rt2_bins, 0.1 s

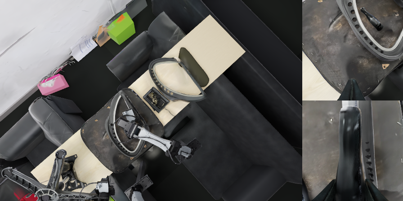R 414 -52 160, 22 -11 -97, -17 -98 7, 30. L 228 271 285, 56 -40 -72, -57 -82 1, 0. Camera 373 -160 1466, 6 -5 -100, -60 -80 0

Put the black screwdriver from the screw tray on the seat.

0 128 137 121 127 131 127 255 128 128 128 128 128 128 255
